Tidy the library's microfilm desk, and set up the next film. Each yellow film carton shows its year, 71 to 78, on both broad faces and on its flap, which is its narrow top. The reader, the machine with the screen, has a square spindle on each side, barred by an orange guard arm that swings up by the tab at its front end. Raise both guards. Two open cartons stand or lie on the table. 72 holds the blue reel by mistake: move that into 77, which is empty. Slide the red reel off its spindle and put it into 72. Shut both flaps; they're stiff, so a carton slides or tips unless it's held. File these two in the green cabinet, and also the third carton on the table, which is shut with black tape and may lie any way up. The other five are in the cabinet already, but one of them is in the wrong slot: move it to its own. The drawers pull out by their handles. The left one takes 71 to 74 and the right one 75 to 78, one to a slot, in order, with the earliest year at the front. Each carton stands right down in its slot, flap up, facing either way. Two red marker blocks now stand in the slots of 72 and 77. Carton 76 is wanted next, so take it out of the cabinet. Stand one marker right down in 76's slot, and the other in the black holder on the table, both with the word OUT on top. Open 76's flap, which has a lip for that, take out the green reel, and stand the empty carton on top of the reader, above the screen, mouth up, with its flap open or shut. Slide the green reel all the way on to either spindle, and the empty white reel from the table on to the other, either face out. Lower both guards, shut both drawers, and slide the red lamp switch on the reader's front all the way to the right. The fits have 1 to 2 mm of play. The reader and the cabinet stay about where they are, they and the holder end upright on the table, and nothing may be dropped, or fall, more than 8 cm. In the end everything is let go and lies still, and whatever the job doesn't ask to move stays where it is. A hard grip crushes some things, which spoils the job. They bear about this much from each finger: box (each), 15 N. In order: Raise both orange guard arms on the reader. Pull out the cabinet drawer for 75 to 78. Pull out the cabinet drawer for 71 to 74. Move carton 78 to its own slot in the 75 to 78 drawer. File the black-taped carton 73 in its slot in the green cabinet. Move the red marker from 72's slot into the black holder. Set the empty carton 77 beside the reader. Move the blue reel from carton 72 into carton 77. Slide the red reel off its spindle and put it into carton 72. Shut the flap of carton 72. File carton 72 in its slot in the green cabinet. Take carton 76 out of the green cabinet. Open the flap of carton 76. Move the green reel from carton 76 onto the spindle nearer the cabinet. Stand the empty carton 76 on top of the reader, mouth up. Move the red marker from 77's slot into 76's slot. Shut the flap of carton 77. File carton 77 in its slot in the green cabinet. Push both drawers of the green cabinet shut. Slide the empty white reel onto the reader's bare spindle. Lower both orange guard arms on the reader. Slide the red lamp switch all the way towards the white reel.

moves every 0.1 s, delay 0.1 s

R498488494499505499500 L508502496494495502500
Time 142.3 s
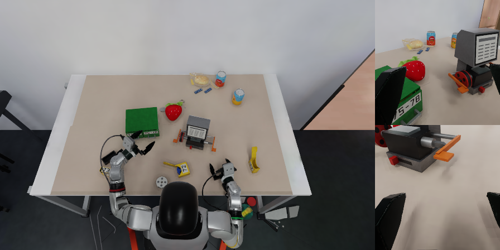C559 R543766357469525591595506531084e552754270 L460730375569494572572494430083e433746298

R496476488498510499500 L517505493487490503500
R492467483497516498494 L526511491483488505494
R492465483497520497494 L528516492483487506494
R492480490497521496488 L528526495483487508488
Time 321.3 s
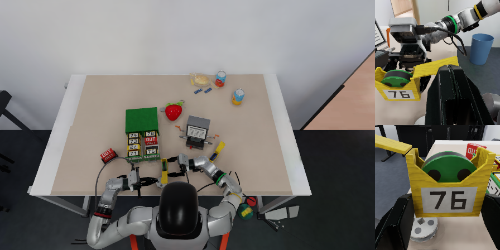C559 R478752343402515489489500599062e553737313 L473732323598507516516500401000e420732270

R504500511519505490500 L499497501
R505499512520506490500 L499498501
R505499512520506490500
R505500513520506490500
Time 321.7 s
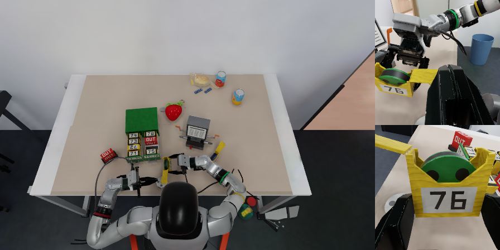C559 R481752347404529502496479598062e556734313 L473732323598507517517500401000e420732270

R505500513520506490500
R506500514520507489500
R506499514520507489500
R506498514520507490500
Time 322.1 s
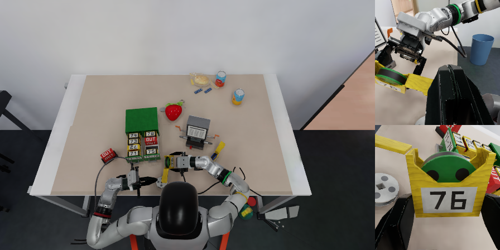C559 R483753351410539517499458591062e559731313 L473732323598507517517500401000e420732270

R506499515520507490500
R507499515520507490500 L501506511497498503500
R507498516521507489500 L502513522493496505500
R507498515519507490500 L502520532489493507500
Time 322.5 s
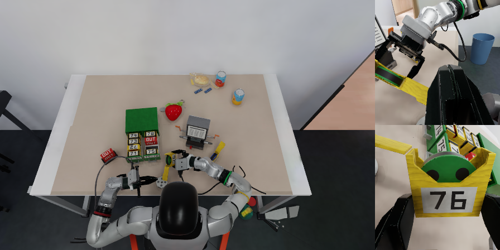C559 R485753356417545533499440580062e560729313 L473732325598509517517500402000e420732272

R506498514518506491500 L502524536486490507500
R506498512515505493500 L501522531488491506500
R507497513516506492500 L502521531487490506514
R507497514517506492500 L503520534486489506514
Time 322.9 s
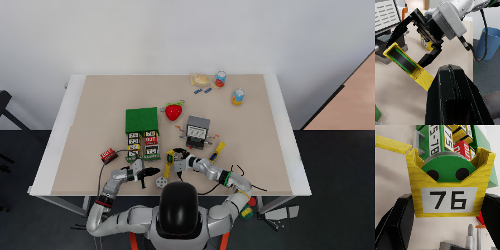C559 R487753359424547546496427568062e560727314 L475738337595519525527489404002e418731281

R506497512514505493500 L503516527488491504509
R506496512515505493500 L503515523487490503511
R505496512515505493500 L503513522487490503510
R504495512515505494500 L504509520488491503506
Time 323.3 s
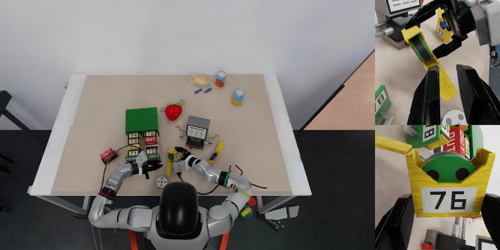C559 R490754363432546557492418556062e560727314 L476743346590529533539478411019e419730289

R502496508510503496500 L504509516487491503509
R502495505506502498500 L504508513488492503509
R500495503503501500500 L504505511489493503505
R500494503 L503504508492495502500
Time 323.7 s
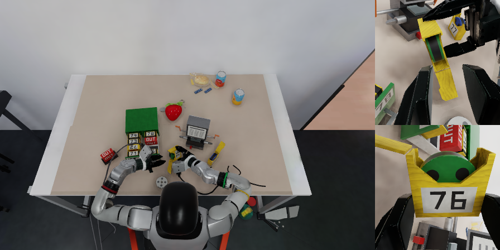C559 R490754364436544563490414550062e559727314 L478745352585538537549469419030e420730295

R500495504 L504504506491494503500
R500495503 L505503506489493504500
R500495503 L505502505489494504500
R500496503 L506503501486493506500
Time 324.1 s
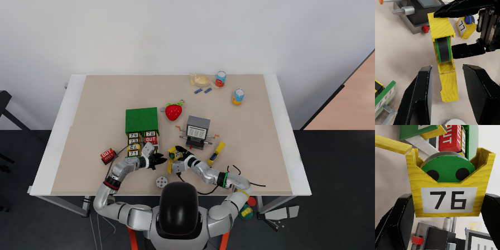C559 R490753364436543563490413549062e559727315 L479747355580546539557462427030e422729300

R500497502 L506505499484492508500
L506502497488496506500
L503502497494499503500
hold
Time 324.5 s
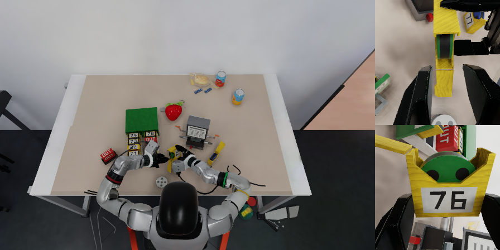C559 R490753365436543564490413548062e559727315 L481748354573558536565458437030e424728305

L501499501
L501498502
L502498502
L501498502
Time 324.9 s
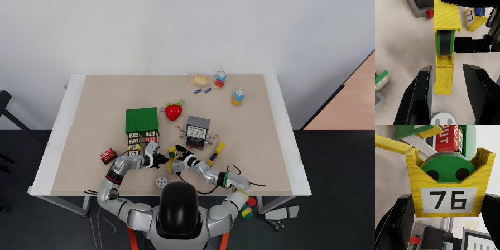C559 R490753365436542564490413548062e559727315 L481748354572559536566457438030e424728305

hold
hold
hold
hold
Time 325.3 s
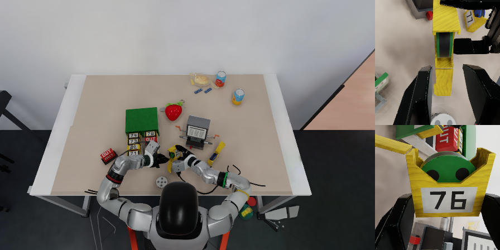C559 R490753365436542564490413548062e559727315 L481748354572559536566458437030e424728306

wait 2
L504501504
L507503508501501501500
L508505509
L506507507
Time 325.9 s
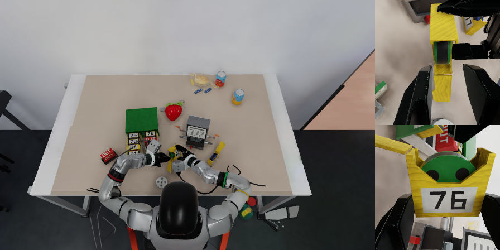C559 R490753365436542564490413548062e559727315 L483748356573558536565458436030e425728307

L506506505
L503503504
L503502504
L504502504
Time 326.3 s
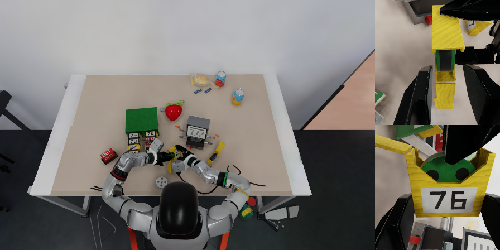C559 R490753365436542564490413548062e559727315 L485750357572559535565459436030e427729310

L506503505e508507506
L505503505e508507506
L501502503
L498499503
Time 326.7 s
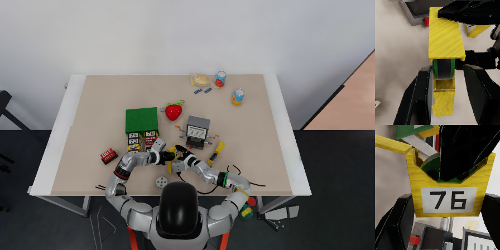C559 R490753365436542564490413548062e559727315 L487751358573559535565458436030e429731311

L500498501501499501495
L500499501500499501495
L501498500500500500494
L502498499500501499494
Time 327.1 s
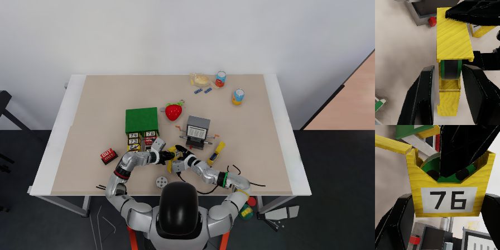C559 R490753365436542564490413548062e559727315 L486751359571560537566460437026e430731311

L501499499500501499494
L500499500500500500494
L499499501500500500494
L499500501500500500494
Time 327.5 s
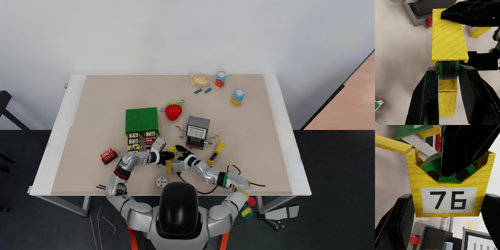C559 R490753365436542564490413548062e559727315 L487751359572560536566459437018e430731311

L500500500500500500495
L500500500501500500495
L500500500501500500495
L500500500500500500507
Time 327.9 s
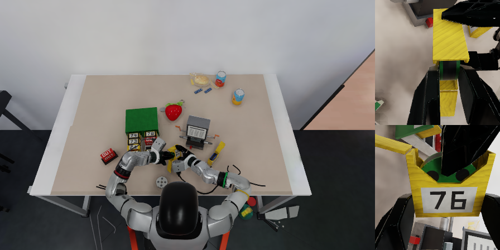C559 R490753365436542564490413548062e559727315 L487751359572560536565459436017e430731311

hold
hold
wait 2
L496498496
L492497493
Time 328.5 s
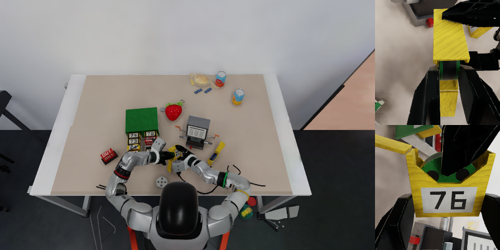C559 R490753365436542564490413548062e559727315 L487751359572560536566459437017e429731311

L489496490
L490496489
L490496489
L490496489
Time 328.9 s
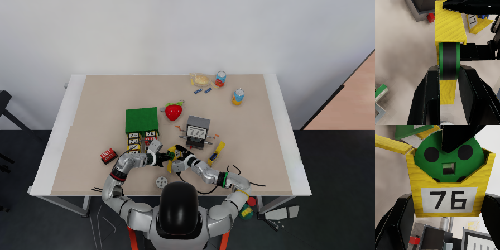C559 R490752365436542564490413548062e559727315 L483750356572560536566459437017e427730308

L489495489
L489495489
L487494487
L485494485
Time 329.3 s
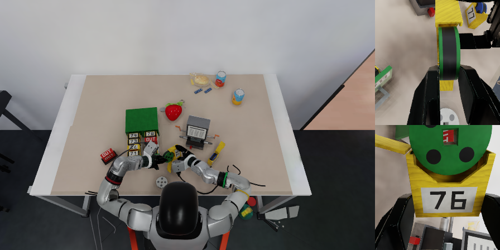C559 R490752365436542564490413548062e559727314 L478748353572560536566459437017e423728304

R512495501501502502500 L490495489
R524490502502504504500 L496496496
R531484502502505509500 L500498499
R530479501501505512500
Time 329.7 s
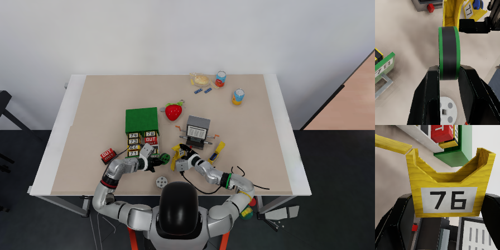C559 R497751366438540568494412546062e563726312 L475747350572559536565459437017e421727300

R526479502501505513500
R523475503501506516500
R522473505501508519500
R520472508500510520500 L503505510504494503500
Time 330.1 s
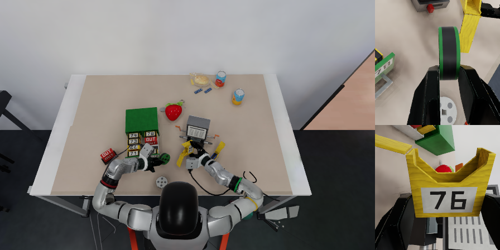C559 R508744368440529574511411543062e569724305 L475747350572559536565459437017e421727300

R515472509499511521500 L507510520508489505500
R511474510498511521500 L512513528511486506500
R511477510497512520500 L512513532512485507500
R508480511497512520500 L511514535514483508500
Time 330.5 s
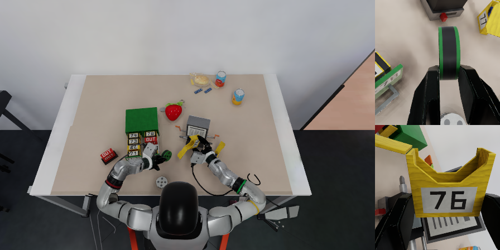C559 R513734371445514582538416539062e571724302 L478750356564559550575467442017e424732302

R506482511496512520500 L510515534514483509500e525526512
R505485511496512520500 L511514534514483509500
R505486511496513519500 L510513535514483510500
R504487512496513518500 L509513534514483510500
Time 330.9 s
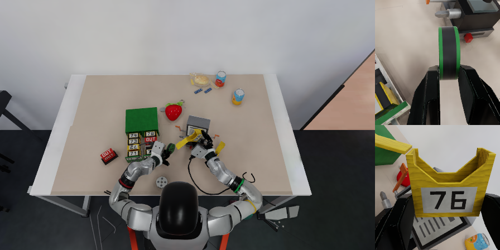C559 R515727375456503590562429533062e568728304 L483755368548554569587482454017e433741306

R503488513496513518500 L509513532514483509500
R502489513496513518500 L506507521510489507500
R503492514496514517500 L503501510506495504500
R504494514496515517500e474516512 L502497503503500502500
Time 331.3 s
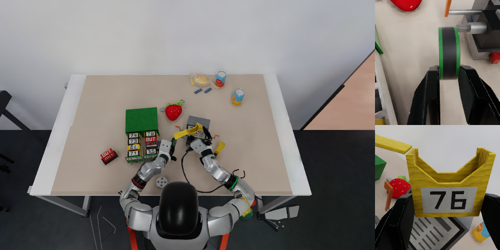C559 R515722379470497595581446524062e562733308 L486760377531548582595494468017e441746308

R504495515496515517500e471516511 L505496501
R504497515497515516500 L504497501
R505497515497516515500 L504496501
R503500515497516515500 L504497500
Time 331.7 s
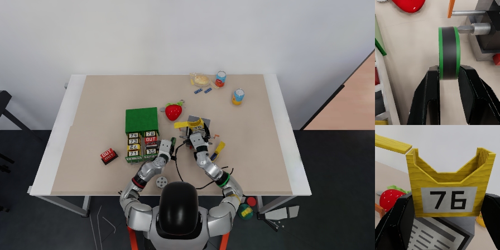C559 R515720384489496599594466509062e552738313 L485760377530547583595495469017e441746308

R503501515497515515500 L503498500
R503503514498515514500 L502498500
R503502512499513512500
R502502510500511510500
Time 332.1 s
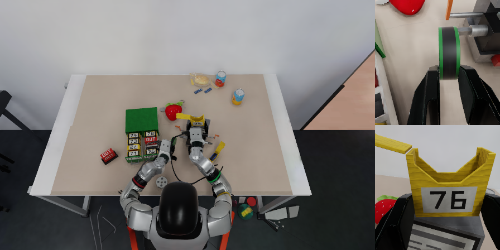C559 R516721390508498600598484492062e542740316 L486760377530547583595496468017e441746309

R502502508500509508500
R500501507501508507500
R499501507501507506500
R498501507501507506500
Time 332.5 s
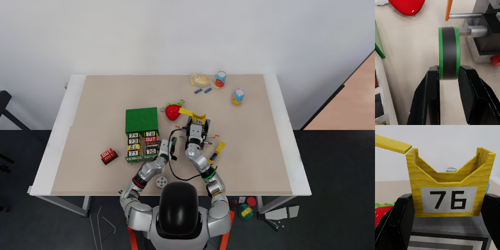C559 R518722393521501598598495479062e536740317 L486760377530546583595496468017e441745309

R498500504501504504500
R497498501
R496497499
R494497499
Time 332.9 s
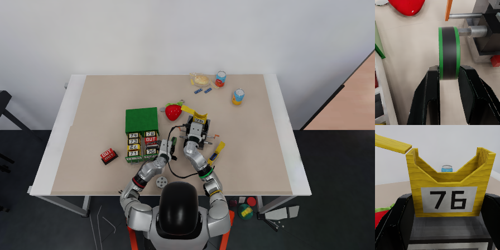C559 R519723394527502596596500473062e533739318 L486760377530546583595496468017e441745309

R494497499
R494497499
R493497499
R494498499
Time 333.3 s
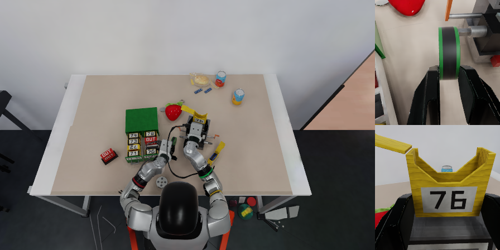C559 R519723394527501596596500473062e533739318 L486760377530546583595496468017e441745309

R497498499
hold
hold
hold
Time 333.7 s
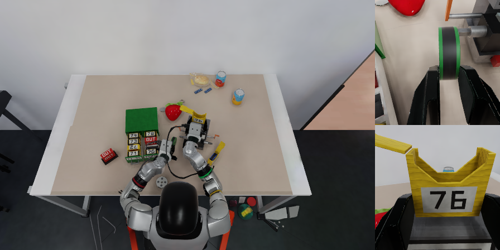C559 R518722394526501597597500474062e533739318 L486760377530546583595496468017e441745309

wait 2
R500503501
R500506501
R500507502
R501510501
R501512501
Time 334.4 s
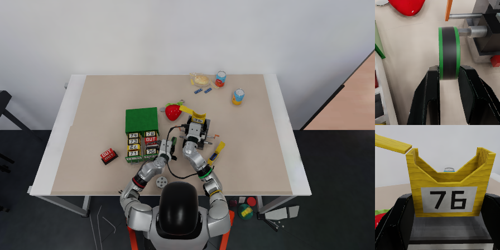C559 R517723394525500597597500475062e533739318 L486759377530546583595496468017e441745309

R501511501
R501509501
R500509500
R500510500
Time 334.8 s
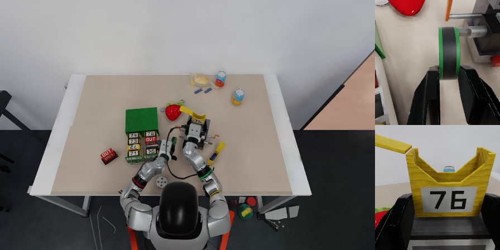C559 R517725395525500597597500475062e533740317 L486759377530546583595496468017e441745309

R501511500
R501509500
R501506500
R501505500
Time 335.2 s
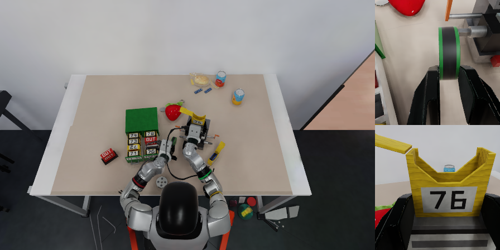C559 R517727395525499597597500475062e533741317 L486759377530546583595496468017e441745309

R501505500
R501505500
R501505500
R501505500
R501504500
R501504500
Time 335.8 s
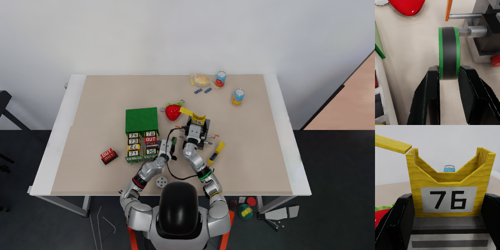C559 R517727395525499597597500475062e533741317 L486759377530546583595496468017e441745309

R500504500
R500504500
R500500500500500500500
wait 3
R500500500500500500518
R500500500500500500518
R499499500500500500511
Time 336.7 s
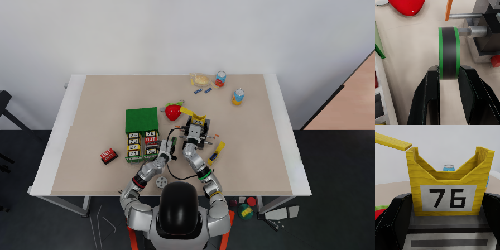C559 R518727394526499597597500474073e533741316 L486759377530546583595496468017e441745309

hold
hold
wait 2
R498500489 L503503507503496502500
R495500479 L505506514505492504500
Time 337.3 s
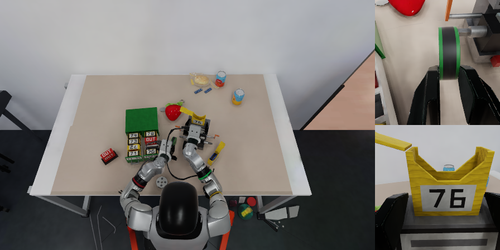C559 R518727394526500597597500474079e533742316 L486759377530546584595496468017e442746309

R496502469 L504509519506492504500
R499501465 L500510520504494504500
R503502462503499502500 L499509518502497503500
R507503462504499502500 L500508516
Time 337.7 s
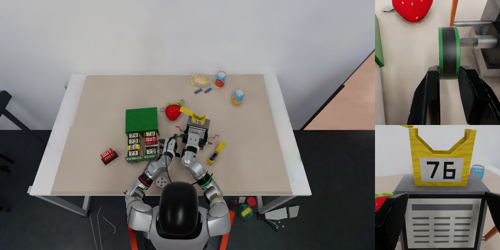C559 R517731384526502597597498474079e534747311 L488762383523542588597500475017e447747311

R508503464504499501500 L499507513
R509503466504499501500 L500505508
R509504470503499501500 L500503503
R508504474503499502500
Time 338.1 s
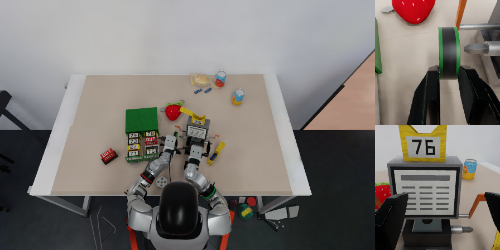C559 R520735372526502597597498475079e539752302 L488764387521542588597501476017e449746313

R507502479503500502500
R504499486503500502500
R504499489503500502500
R505501491
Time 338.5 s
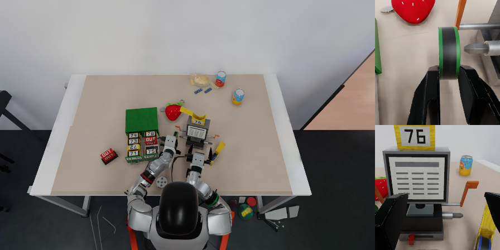C559 R521737365525501597597499475079e543754296 L489764387522542588597501476017e449746313

R506503491
R505501492
R504501493
R504500493
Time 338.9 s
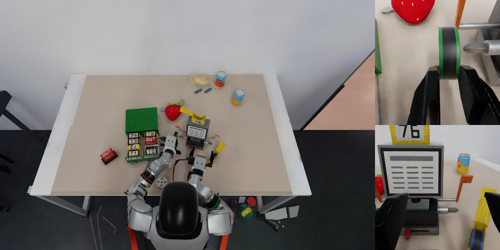C559 R523739363526501597597499474079e545755292 L489764387521542588597501476017e449746313

R504501493
R503500494
R502498496
R501497497
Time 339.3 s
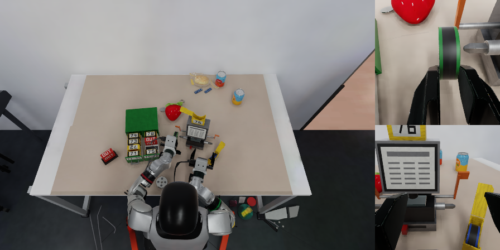C559 R524741361526501597597499474079e546755290 L489764387521542588597501476017e449746313

R501497498
R501497498
R501497498
R501497498
R501498499
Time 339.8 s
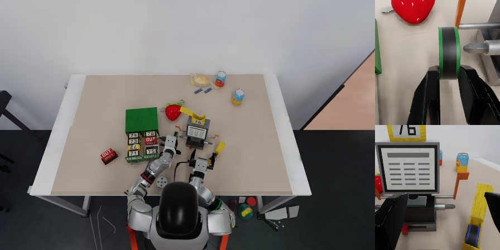C559 R524740361525500597597500475079e546755290 L489764387521542588597501476017e449746313

hold
hold
hold
L503499502
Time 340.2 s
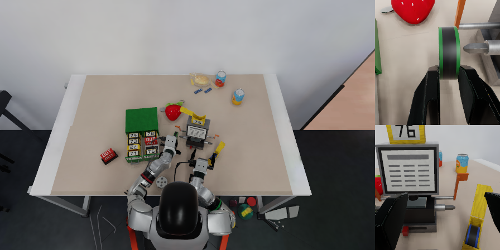C559 R525740360525499597597501475079e546755290 L489764387521542588597501476017e449746313

L505499503499500499500
L506500503
L504501501
L502502500
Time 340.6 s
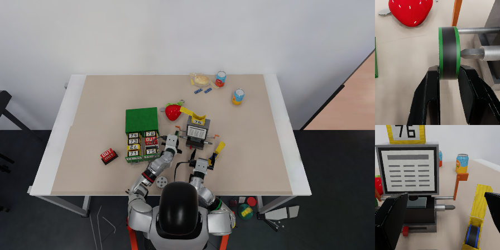C559 R525740360525499597597501475079e546755290 L490763388522542588597501476017e450745314

hold
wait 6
L502500500
L504500499
L505500499
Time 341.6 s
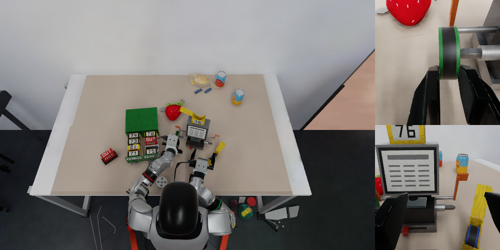C559 R525740360525499597597501475079e546755290 L491763388522543588597500475017e451745314

L505500499
L506500499
L505500499
L506500498
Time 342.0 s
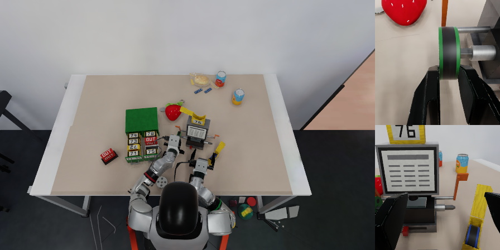C559 R525740360525499597597501475079e546755290 L493764388523543588597500475017e452745314

L506499498
L506500498
L508500498
L509500498
